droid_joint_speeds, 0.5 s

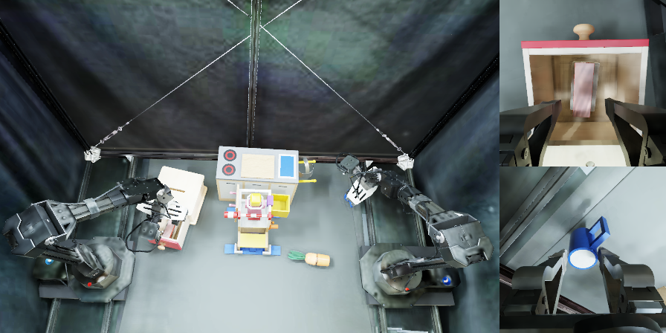R joints -75 -7 48 12 38 -38, 272 -364 61, 16 17 -97, -71 70 1, 33. L joints 39 -8 39 -6 65 145, 145 262 90, -17 3 -99, 23 97 -1, 45. Camera -214 14 1245, 44 -1 -90, 2 -100 2

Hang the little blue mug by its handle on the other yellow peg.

[0.23, -0.06, 0.02, -0.35, 0.19, -0.15, 1.00, -0.42, -0.36, -0.02, 0.27, 0.22, -0.50, 0.32]
